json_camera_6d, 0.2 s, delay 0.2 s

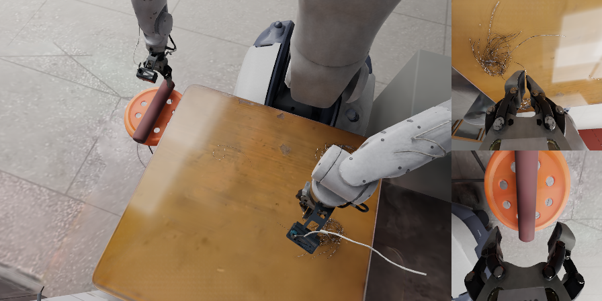R -272 -271 1145, -14 70 70, -94 -32 14, 97. L 212 156 749, -5 46 89, -82 -52 22, 1. Camera 816, 0 -39 -92
{"right": {"position": [-0.272, -0.271, 1.145], "rotation": [-0.318, 0.640, -0.699, -0.938, -0.318, 0.136], "gripper": 0.097}, "left": {"position": [0.212, 0.156, 0.749], "rotation": [-0.566, 0.719, -0.403, -0.823, -0.522, 0.223], "gripper": 0.001}}

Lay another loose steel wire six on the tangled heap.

{"right": {"position": [-0.272, -0.271, 1.145], "rotation": [-0.317, 0.641, -0.699, -0.939, -0.317, 0.135], "gripper": 0.098}, "left": {"position": [0.271, 0.185, 0.745], "rotation": [-0.517, 0.748, -0.417, -0.855, -0.477, 0.204], "gripper": 0.000}}
